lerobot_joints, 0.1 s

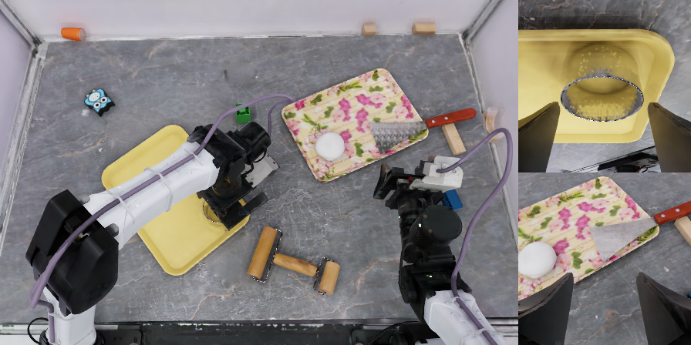R joints 4 61 12 39 10 4, 330 -308 126, 98 -10 -18, -11 -99 -4, 61. L joints -43 122 95 -65 -1 9, 274 63 45, -1 2 -100, -78 -63 0, 84. Camera 64 -39 817, 35 2 -94, 0 -100 -2
{"right_j1.pos": 3.9, "right_j2.pos": 61.4, "right_j3.pos": 11.8, "right_j4.pos": 39.0, "right_j5.pos": 10.1, "right_j6.pos": 4.1, "right_grip.pos": 72, "left_j1.pos": -42.7, "left_j2.pos": 121.7, "left_j3.pos": 95.2, "left_j4.pos": -64.5, "left_j5.pos": -0.7, "left_j6.pos": 8.5, "left_grip.pos": 100}

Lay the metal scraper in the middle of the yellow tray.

{"right_j1.pos": 5.0, "right_j2.pos": 69.2, "right_j3.pos": 21.0, "right_j4.pos": 30.7, "right_j5.pos": 22.8, "right_j6.pos": 9.0, "right_grip.pos": 71, "left_j1.pos": -40.5, "left_j2.pos": 113.4, "left_j3.pos": 95.0, "left_j4.pos": -69.7, "left_j5.pos": -0.2, "left_j6.pos": 7.2, "left_grip.pos": 100}
